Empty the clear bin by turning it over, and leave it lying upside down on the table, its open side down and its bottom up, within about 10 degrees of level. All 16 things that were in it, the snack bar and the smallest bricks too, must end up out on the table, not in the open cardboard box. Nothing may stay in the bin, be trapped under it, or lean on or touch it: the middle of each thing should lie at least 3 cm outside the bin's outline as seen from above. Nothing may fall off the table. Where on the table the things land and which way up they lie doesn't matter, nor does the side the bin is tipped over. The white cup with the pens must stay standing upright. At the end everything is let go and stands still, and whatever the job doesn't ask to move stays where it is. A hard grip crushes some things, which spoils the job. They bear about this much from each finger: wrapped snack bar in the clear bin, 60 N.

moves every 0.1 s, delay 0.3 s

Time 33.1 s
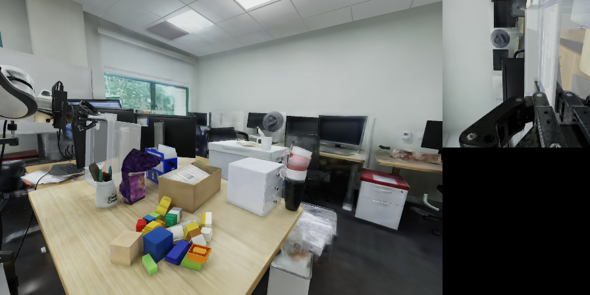C510 R370511451562512577496599488024e357429312

R505502508500502502508
R502500507
R500500503
hold
hold
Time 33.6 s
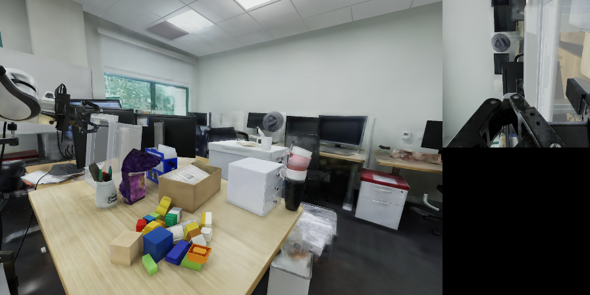C510 R372512453564512576494599490052e357429315

R500500498
R500500498
R500500498
R499499498
hold
hold
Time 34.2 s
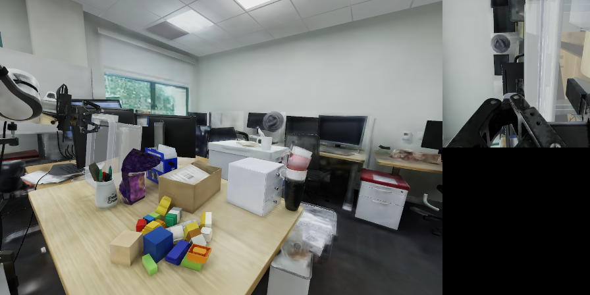C510 R373512454565513575493599490052e357429316

hold
hold
hold
hold
hold
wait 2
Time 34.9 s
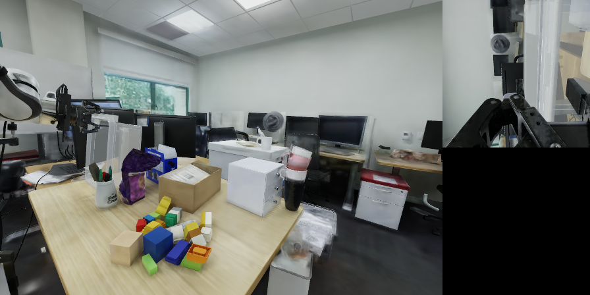C510 R372512454565513575493599489052e357429316

hold
R500502499
R501502499
R499501496498499502500
R497500493497498503500
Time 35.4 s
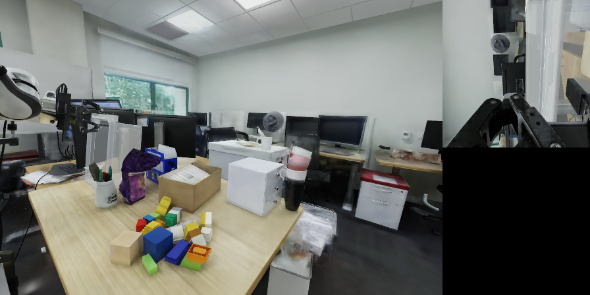C510 R372512454564513575493599489052e357429314

R494496486491496508500
R493492480485495513500
R493486478480495517500
R494481478477495520500
R495481482475496521500
R497483488474497521500
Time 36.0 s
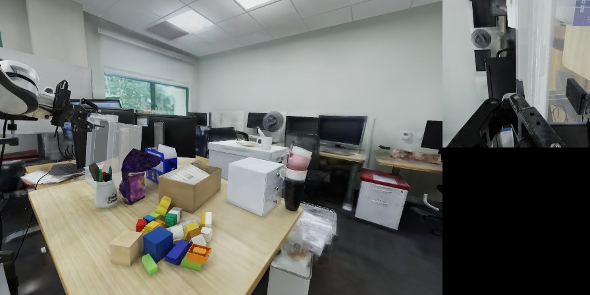C510 R369513451559529575484596477052e358428309

R498486496473497521500
R497491502472497520500
R497495507471498520500
R499499508469499519500
R499503511467500519500
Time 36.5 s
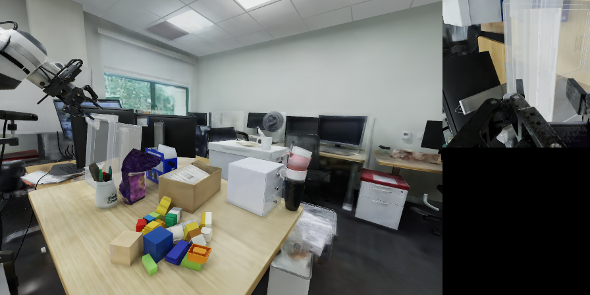C510 R366505444540571559458571443052e363429296

R500506514466500519500
R501509516466499519494
R501511518465499519494
R500519517468499517491
R499526517470499514495
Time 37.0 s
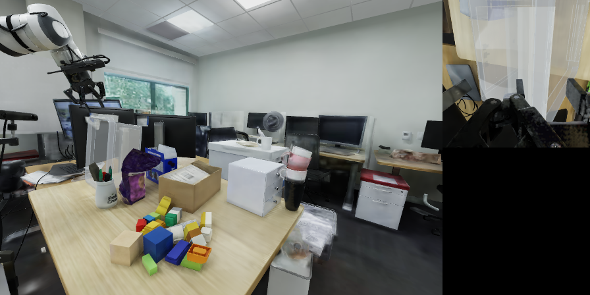C510 R366502443514595528444531423050e366429306

R499529514478500508500
R500529510484500504500
R501522506489500501500
R502515501492501500500
R503508499494501499460
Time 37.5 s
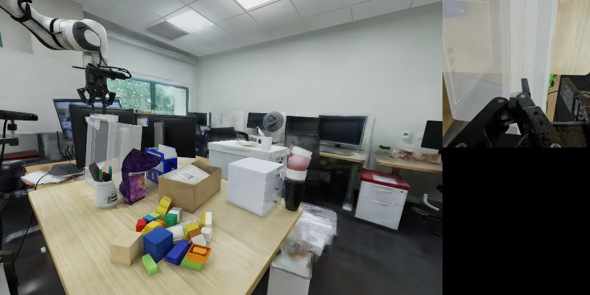C510 R365508447495600500443497418041e363431326

R504506497494501499460
R504505497494501499462
R504506497494501499473
R504506497495501499481
R504506498495501499481
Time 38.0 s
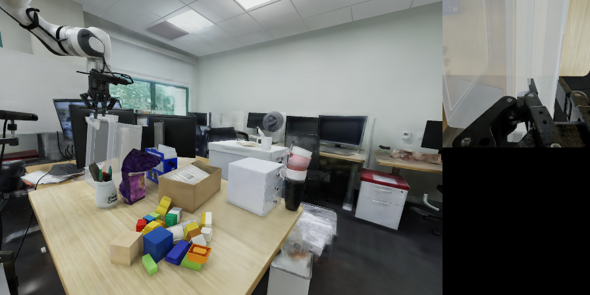C510 R364511448495600498443495418019e362432330

R504506499495501499482
R503506500496501499490
R503506500
R502506500
R502506500
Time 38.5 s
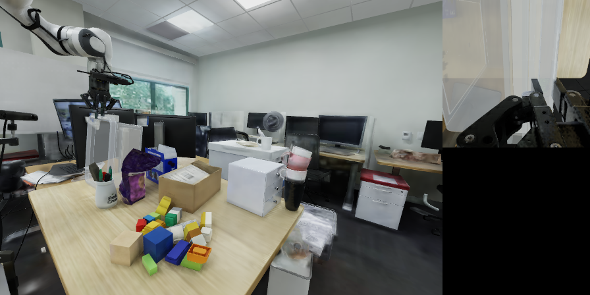C510 R365511447495600494443492418019e361432331

R502506500
R502506500
R502506500
R502506500
R502506500
R502506500
R502506500
R502506500
R502506500
R502506500
R502506500
R502506500
R502506500
R499505496501501499490
R497505493503501498490
R488504482506501495490
R480503470510501492490
R469503456515500489490
R461503446518500487490
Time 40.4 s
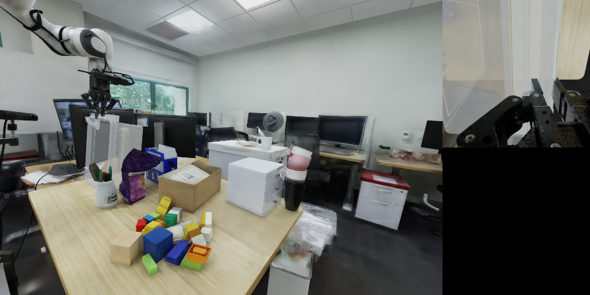C510 R365511447496600493443492418018e361432329

R457506439520499487490
R457510435521499487490
R458515433522499488490
R459520433522498488490
R461526435523498488490
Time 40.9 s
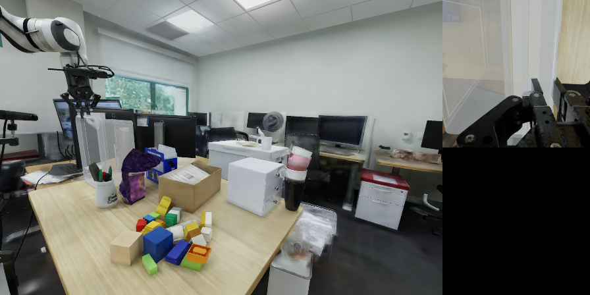C510 R354510434511599509443514419018e364429310

R464531438523498488490
R469537444524497487490
R474543450524497486490
R483549460525497485490
R500500500500500500490
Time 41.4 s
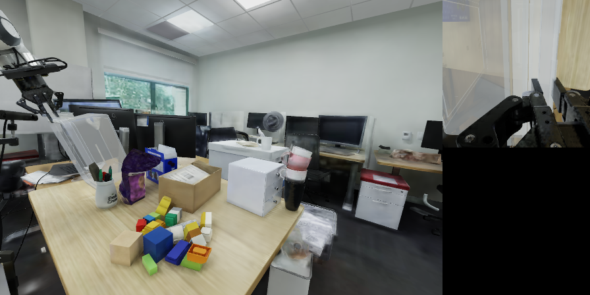C510 R341515417526592530447540425018e366430289

R500500500500500500490
R502496502
R502497501
R500498499
R499498497
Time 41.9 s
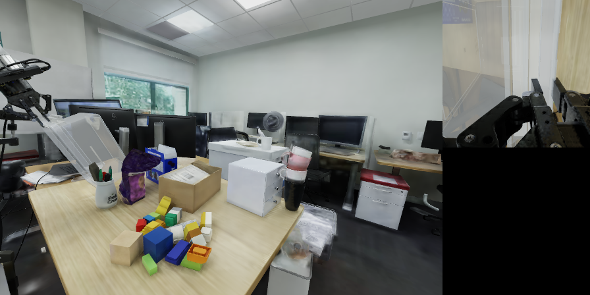C510 R339517413530589533447545428018e366431284

R499498497
R499498497
R497500494501498500490
R495501491502498499490
R488505482505498498490
R482509473507497497490
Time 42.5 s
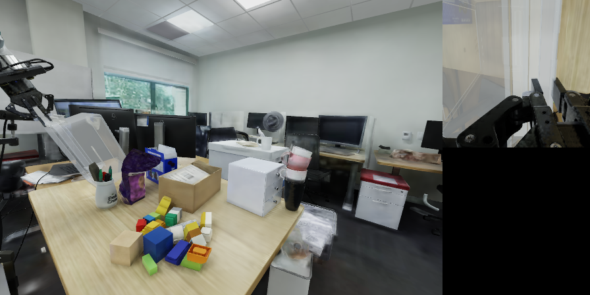C510 R340517414530590533447544427018e366431284

R477516463511497496490
R476522458514496495490
R477527456516496494490
R479531457517497494490
R483535461518497493490
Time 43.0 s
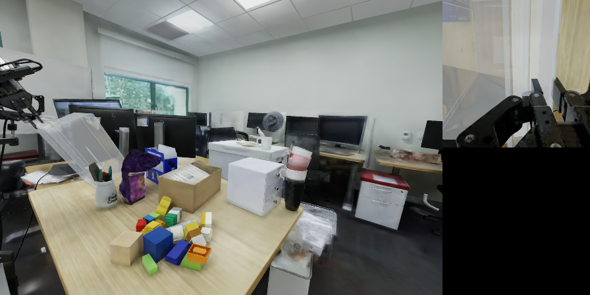C510 R334520407532587537450549428018e365433279

R486539467519498492490
R492544478520498491490
R499548488520498490490
R508549501519499490490
R511549510518499490490e446494527
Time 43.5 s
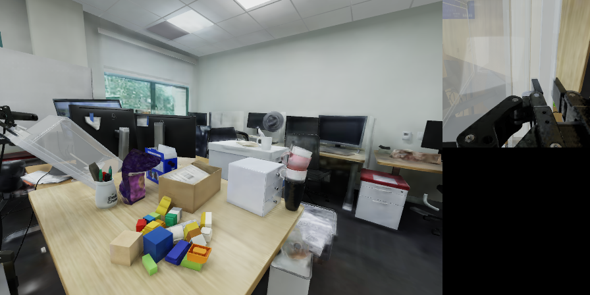C510 R327530395539576552458565437018e363436270

R512549517517499491490e443490546
R510549520516499492490
R507550522514499494490
R505548523514499494490
R502548523513499495490
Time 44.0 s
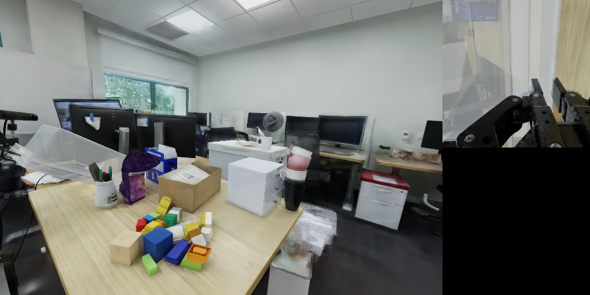C510 R331547395550553568471585455019e348436276

R498550524513499497490e425528559
R494553524513499499490e394557516
R497561522514498496490e354586475
R501568516514497492490e323605440
R504573512515496489490e300620412
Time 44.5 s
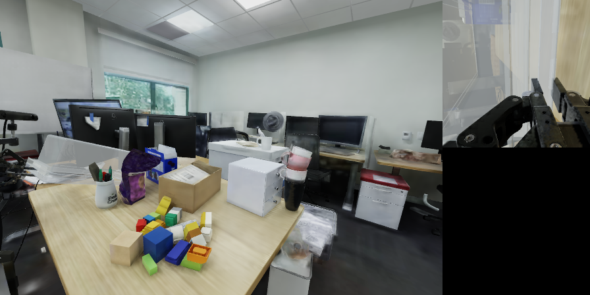C510 R336559402555537575479593470018e340432312

R506568510515496488490e296620390
R508558511515496488490e300618372
R508543515515495489490e312609357
R508528518515495491490e329600347
R505515519513495493490e348591343
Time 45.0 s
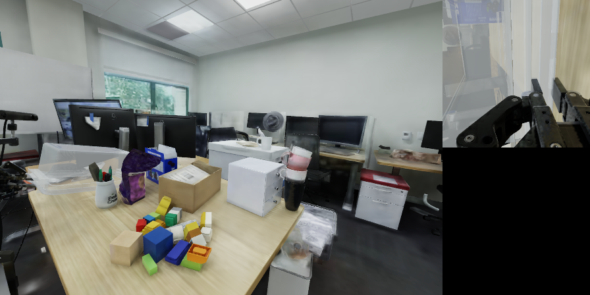C510 R334573402557534575480594473019e336439334

R501505520512496496490e370581343
R496496520511496499490e391572349
R491490521511496501490e412563361
R490490521510496503490e430557380
R490490521509496504490e448550402
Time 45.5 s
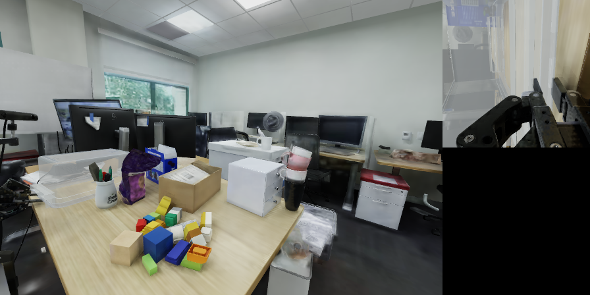C510 R339583401559524577491597477019e313449329

R500500500500500500490
R500500500500500500490
R498500498
R497501497
R497501497
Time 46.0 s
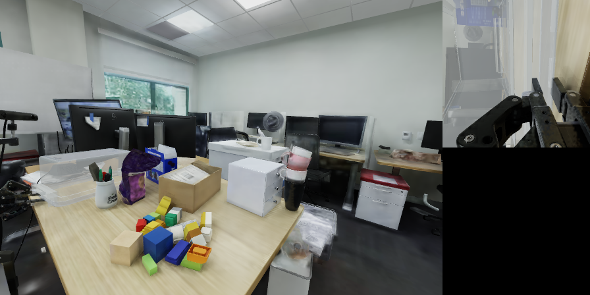C510 R340582402560519578495598480019e301456313

R497501497e508493508
R497501497e508492508
R498501497
R498500497
R498500498
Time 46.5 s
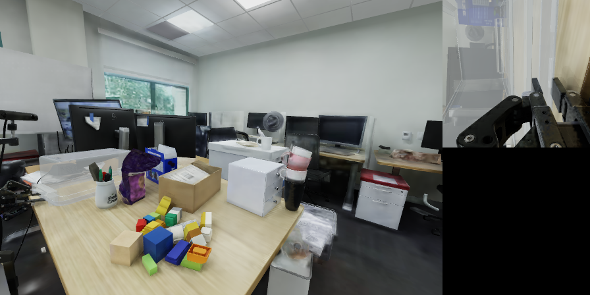C510 R339582402560518578496598480019e300457312

R498500498
hold
hold
R500501498
R501501498
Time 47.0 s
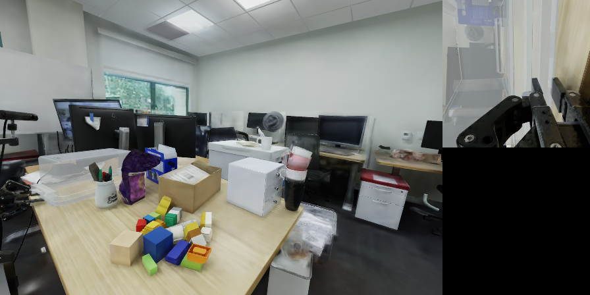C510 R339582402560519578495598480019e301456313

R501501498
R501501498
hold
hold
hold
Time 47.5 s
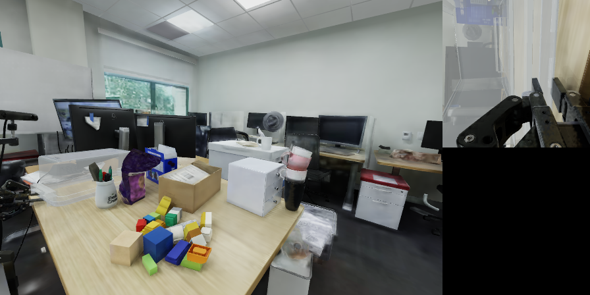C510 R339582402559520578494598479019e302455314

R501499501501500502490
R501497502503500503490
R502495504504500505490
R502493505505499506490
R501493505505500505490
R502492505504500503490
R502493506503501502515
R502493506503501501515
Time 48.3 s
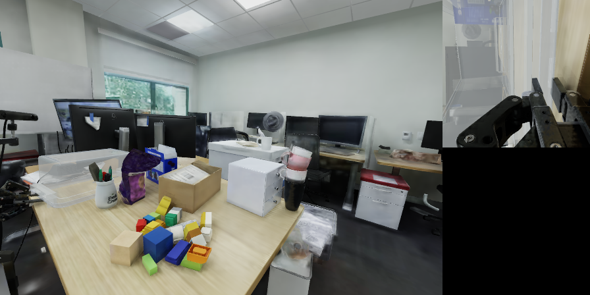C510 R339583401557521580491598481019e303454314

R502493506503501501515
R501496505502501502508
R501499504
R501499504
R500499503
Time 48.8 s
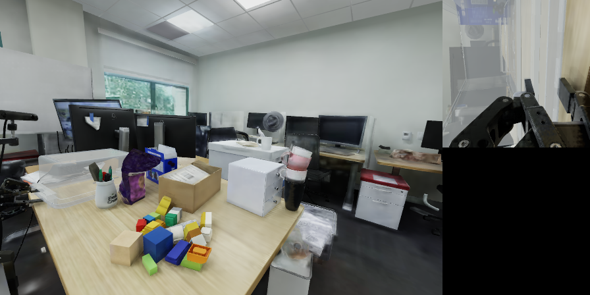C510 R339581402557519580490598483034e303454314

R500500502
hold
hold
hold
R497499499499499500500
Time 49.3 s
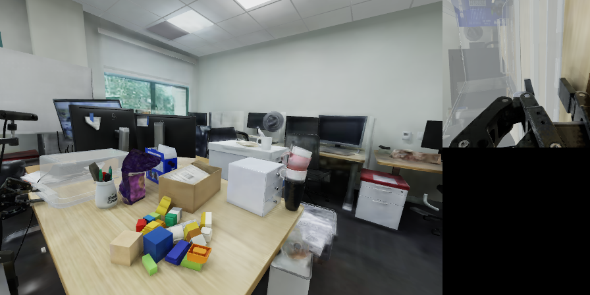C510 R339581402557520579488598484034e304453314

R496499496498499501500
R490497488494500504500
R485495480491500506500
R483484474489500507516
R483473472489501506516
R489463475490502505540
R496456479492502504532
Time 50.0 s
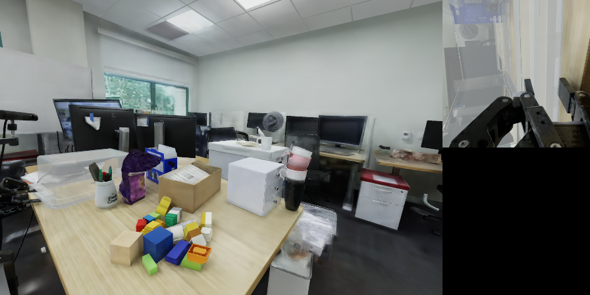C510 R335581400555525580484597480037e309449313

R502461482493503503540
R505469485494503502533
R506479488495502501522
R506487491497501499513
R505491493
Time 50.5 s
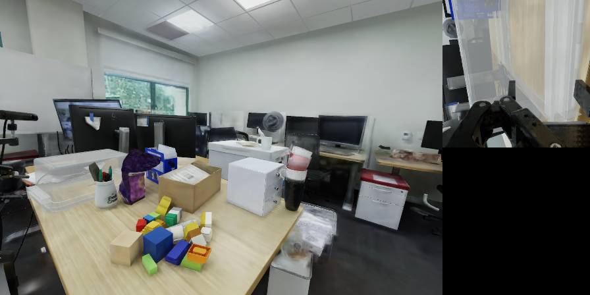C510 R331569395553535577478594473077e328436314

R504493496
R504493498500501497500
R503492498
R502494498
R501496497
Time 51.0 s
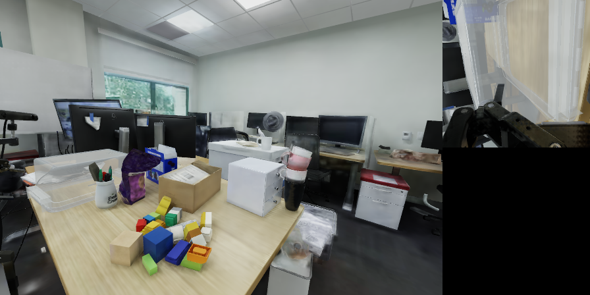C510 R332568394553537576477593471090e336433316

R501498497
R500499497
hold
hold
hold
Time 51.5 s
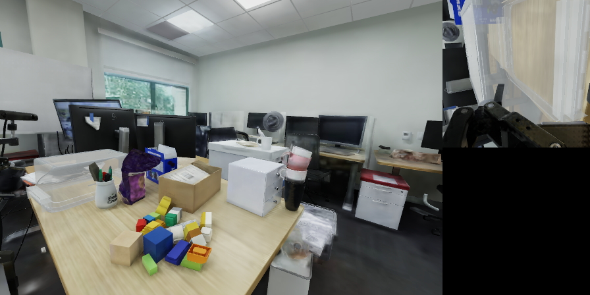C510 R332566393554536576479593471090e338433316

hold
hold
hold
hold
hold
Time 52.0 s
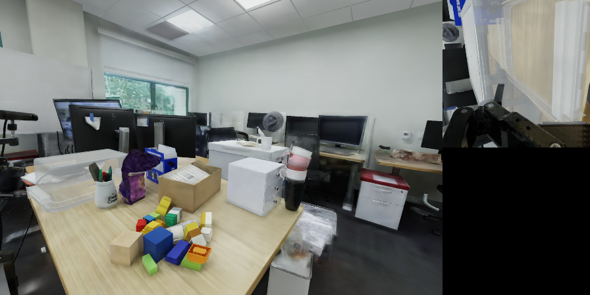C510 R332566393554536576479593471090e338432316

hold
hold
hold
hold
hold
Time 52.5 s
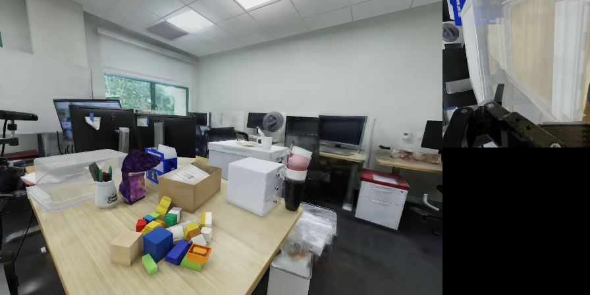C510 R332566393554536576479593471090e338432316

hold
hold
hold
hold
hold
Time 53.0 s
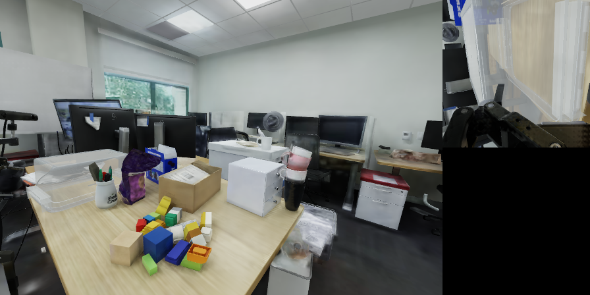C510 R332566393554536576479593471090e338432316

done
